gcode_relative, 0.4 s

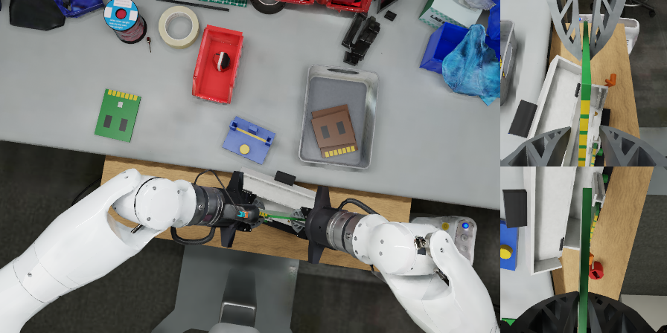R 368 -78 206, 0 51 -86, -100 0 0, 4. L 368 -7 199, 0 -64 -76, -100 0 0, 19. Camera 419 25 1004, 6 1 -100, 15 -99 0

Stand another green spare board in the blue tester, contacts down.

T1 G91 G1 X0.1 Y-0.5 Z-0.2 A-0.3 B-0.1 C0.0 S0.0
T2 G91 G1 X0.4 Y-1.7 Z-1.9 A0.0 B0.2 C0.2 S0.0
